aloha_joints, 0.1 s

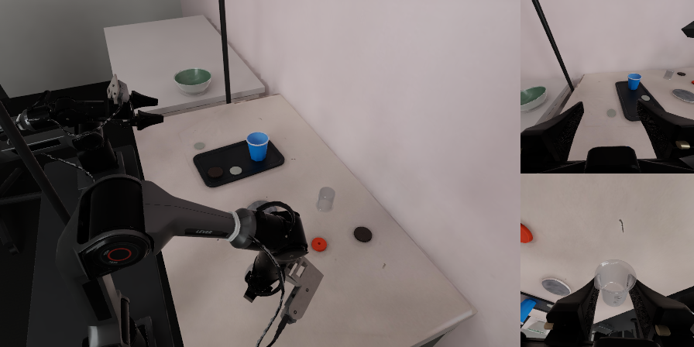R joints -6 99 -60 14 61 43, 287 -272 63, -8 24 -97, -82 -57 -8, 44. L joints -2 -1 1 5 17 -7, 184 294 165, 97 0 -26, 0 -100 0, 94. Camera 142 -600 702, 29 67 -69, 92 -39 0
[-0.033, -0.009, 0.023, 0.079, 0.302, -0.115, 1.00, -0.103, 1.721, -1.047, 0.236, 1.068, 0.745, 0.47]

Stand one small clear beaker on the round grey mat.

[-0.033, -0.009, 0.023, 0.079, 0.302, -0.115, 1.00, -0.056, 1.656, -1.009, 0.164, 0.897, 0.696, 0.32]
